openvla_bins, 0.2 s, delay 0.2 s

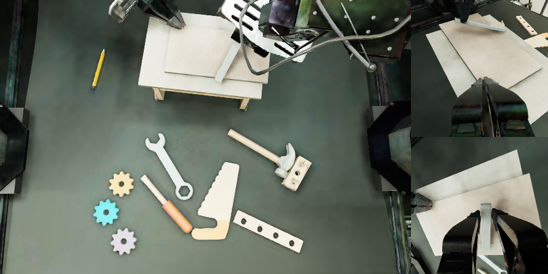R 66 -179 576, -24 -17 96, 86 43 29, 14. L -51 -219 613, 75 61 27, -59 79 -17, 0. Camera 711, 1 -20 -98

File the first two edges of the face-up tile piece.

149 131 128 130 129 127 0 128 128 128 128 128 128 0
